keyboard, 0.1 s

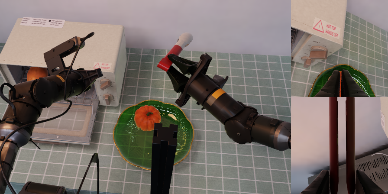R 63 592 524, -67 -6 74, -35 91 -24, 22. L -141 652 528, 36 63 69, 86 -51 1, 0. Camera 926, 0 81 58, 100 0 0

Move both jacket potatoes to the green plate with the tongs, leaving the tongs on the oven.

R> x22 L> d19 r10 w3 k3 e2 l5
